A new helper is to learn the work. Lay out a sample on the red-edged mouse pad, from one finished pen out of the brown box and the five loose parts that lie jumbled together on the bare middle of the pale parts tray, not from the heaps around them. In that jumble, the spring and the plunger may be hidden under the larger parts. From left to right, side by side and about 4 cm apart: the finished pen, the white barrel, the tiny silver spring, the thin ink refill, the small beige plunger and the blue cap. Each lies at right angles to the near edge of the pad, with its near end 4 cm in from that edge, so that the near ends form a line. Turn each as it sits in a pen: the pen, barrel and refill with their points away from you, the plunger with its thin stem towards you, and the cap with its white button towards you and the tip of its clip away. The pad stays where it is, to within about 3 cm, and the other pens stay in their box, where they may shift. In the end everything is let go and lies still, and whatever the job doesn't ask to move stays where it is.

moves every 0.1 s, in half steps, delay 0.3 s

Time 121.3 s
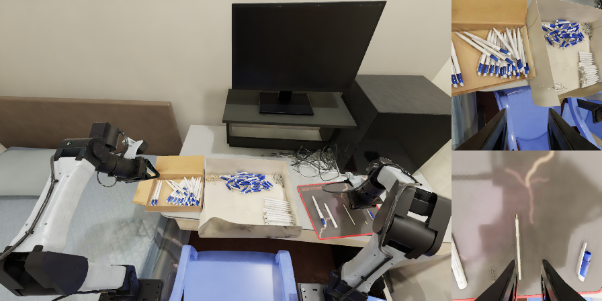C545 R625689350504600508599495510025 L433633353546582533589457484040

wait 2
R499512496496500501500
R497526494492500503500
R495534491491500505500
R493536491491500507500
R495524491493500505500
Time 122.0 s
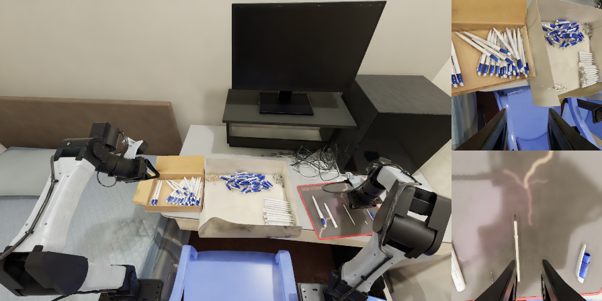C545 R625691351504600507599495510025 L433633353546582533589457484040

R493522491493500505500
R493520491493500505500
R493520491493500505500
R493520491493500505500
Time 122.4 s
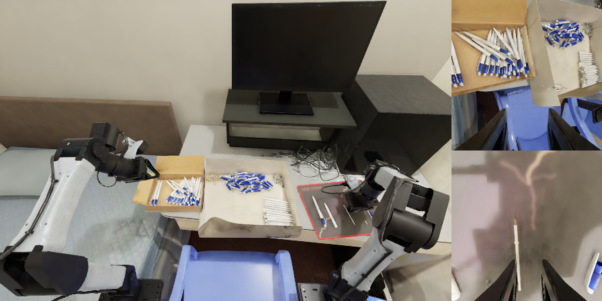C545 R625695350501600502599498510025 L433633353546582533589457484040

R493520491495500505500
R493520491495500505500
R495514491494500503500
R493510491
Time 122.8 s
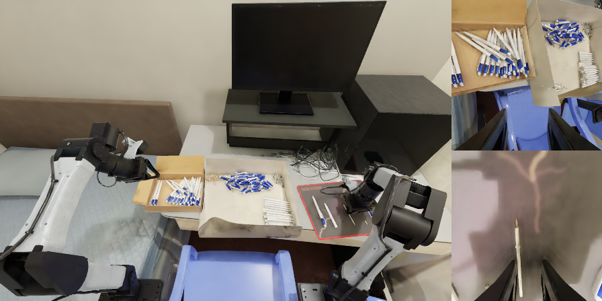C545 R625698349500600500599500510025 L433633353546582533589457484040

R492510489
R493510491
R493510491
R493510491
R493510491
R493510491
R493510491
R493510491
R493510491
R495510493
R495510493
R495510493
R495510493496500503495
R495510493496500503495
R495510493496500503492
R495508493496500503492
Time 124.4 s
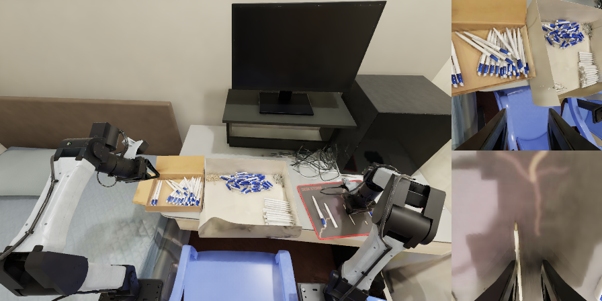C545 R625698349500600500600500510023 L433633353546582533589457484040

R495510493496500503492
R495508493496500503494
R495508493496500503495
R495510493496500503495
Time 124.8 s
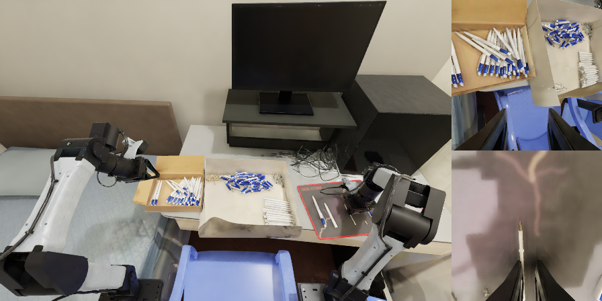C545 R625698349500600500600500510012 L433633353546582533589457484040

R495508493496500503495
R495508493
R495508493
R495510493
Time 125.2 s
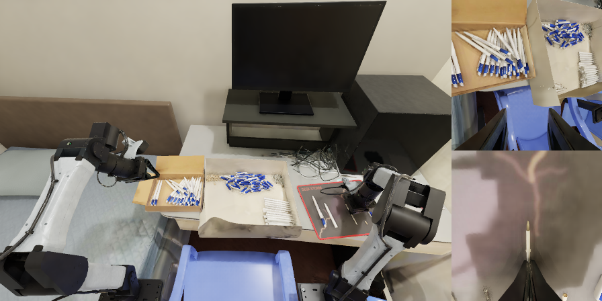C545 R625698349500600500600500510002 L433633353546582533589457484040

R495510493
R495508493496500503517
R495508493496500503517
R495508493496500503512
R491508491
R491510491
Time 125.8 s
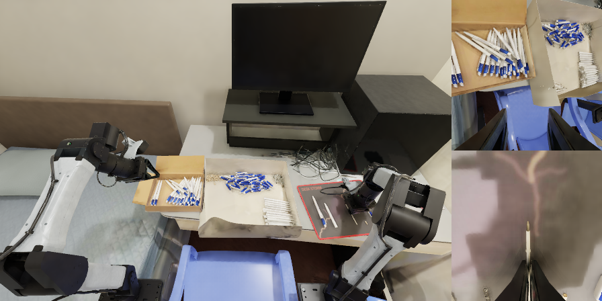C545 R625698350501600500600499510017 L433633353546582533589457484040

R491508491
R491492495502500502500
R494474499508500499500
R497448504515498494500
R499424508521498491500
R499396510529498490527
R499378508533498494527
R487370494534498502514
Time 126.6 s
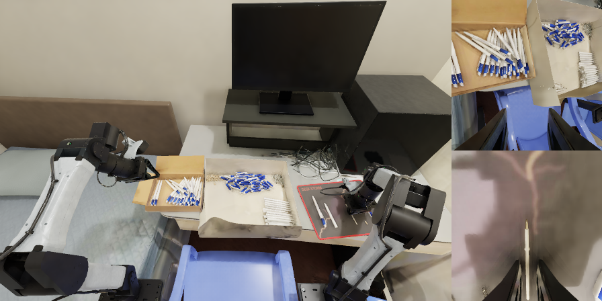C545 R625695349503600502599497510024 L433633353546582533589457484040

R477368481534496510500
R479402479528496512500
R480432484526496511500
R483458496519494508500
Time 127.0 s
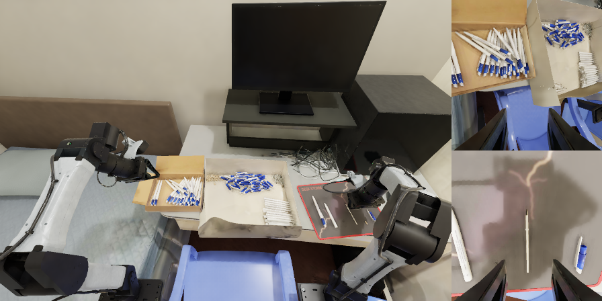C545 R624682348503599514600496509044 L433633353546582533589457484040

R488470502515494504500
R492470503512496500500
R496470503512496498500
R496470503512496498500
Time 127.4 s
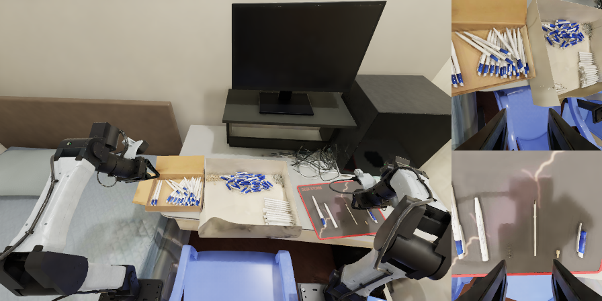C545 R622677346497598519600501509044 L433633353546582533589457484040

R496470503512496496500
R498470502512498496500
R498470502512498496500
R498468502512498496500
R499468504512498496500
R499468504512498496500
R499468504512498496500
R499468504512498496500
R499468504512498496500
R498470502510498497500
R500480502508498499500
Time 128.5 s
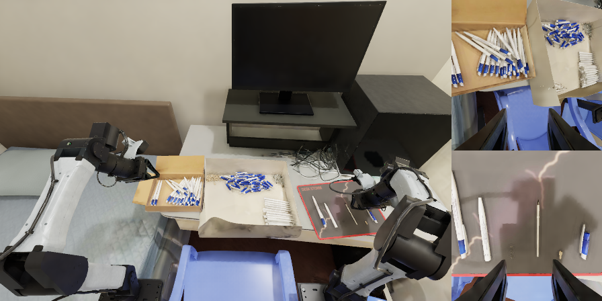C545 R621677346496598519600502509044 L433633353546582533589457484040

R502490500
R502496502
hold
R502496502
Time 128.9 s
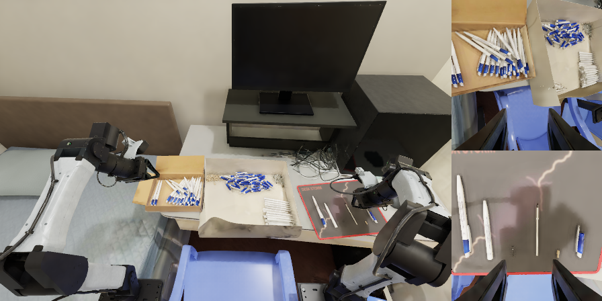C545 R621674346497597523599500510044 L433633353546582533589457484040

R502498502
R502498502
R502496502
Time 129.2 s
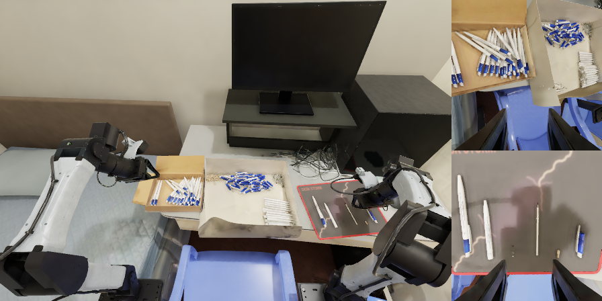C545 R621674346497597523599501510044 L433633353546582533589457484040

done
